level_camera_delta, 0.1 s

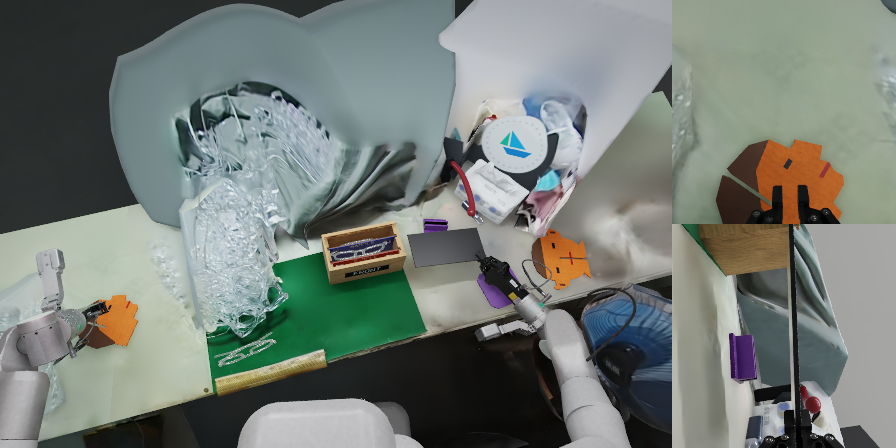R 343 1063 431, -63 -5 78, 11 -99 3, 4. L -555 1047 303, -16 87 47, 94 -1 33, 12. Camera 1133, -1 90 44, 100 1 0

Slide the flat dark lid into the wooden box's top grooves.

R493498515501497501496 L500500500500500500499
